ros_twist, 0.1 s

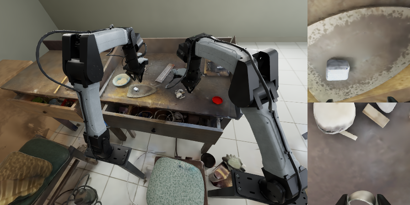R 373 -28 69, -3 -2 -100, 91 -42 -2, 20. L 390 268 99, -1 0 -100, -25 -97 0, 38. Camera -94 -3 559, 57 24 -79, 23 -96 -12

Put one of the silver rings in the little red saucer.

right_twist: {linear: {x: 0.000, y: -0.151, z: -0.002}, angular: {x: -0.03, y: -0.02, z: -1.20}}
right_gripper: {position: 0.000}
left_twist: {linear: {x: 0.000, y: 0.000, z: 0.000}, angular: {x: 0.00, y: 0.00, z: 0.00}}
left_gripper: {position: 0.039}
